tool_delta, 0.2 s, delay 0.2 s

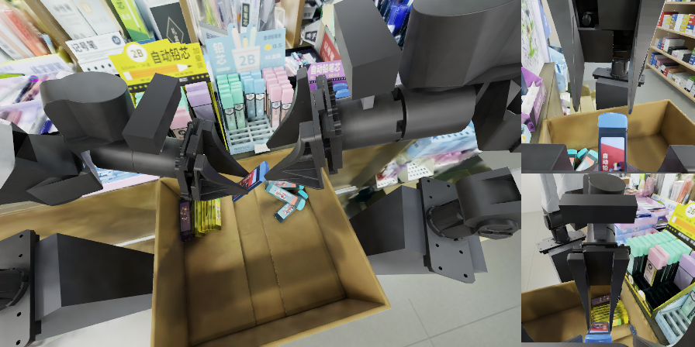R 19 236 153, -93 36 5, 7 2 100, 55. L -32 293 143, 97 22 -4, -4 -4 -100, 27. Camera 519, 0 88 48, 100 0 0

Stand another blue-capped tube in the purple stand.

R499496512502502498501 L519494496501505504490
